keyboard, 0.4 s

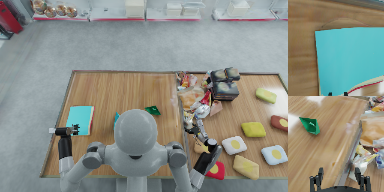R 393 1192 398, -32 59 74, 91 0 40, 69. L -568 1308 406, -1 94 35, -3 -35 94, 26. Camera 1418, 1 87 50, 100 -1 0

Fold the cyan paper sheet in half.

L> a29 f43 s13 q1 x1
